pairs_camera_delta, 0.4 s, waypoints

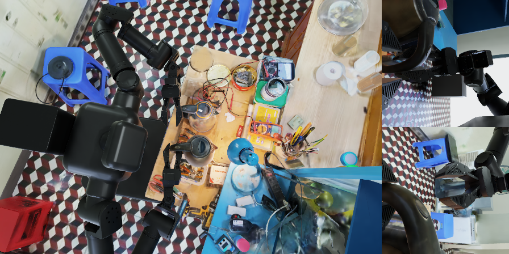R -83 92 1159, 0 -85 52, 100 3 6, 28. L -84 -13 1126, 1 100 8, -99 0 11, 39. Camera 1486, -1 -19 -98

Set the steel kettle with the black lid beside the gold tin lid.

R: position x=+2 y=-63 z=-58 rotation rx=+0.2 ry=+0.5 rz=-0.6 grip=-28 | L: position x=+0 y=+0 z=+0 grip=+1
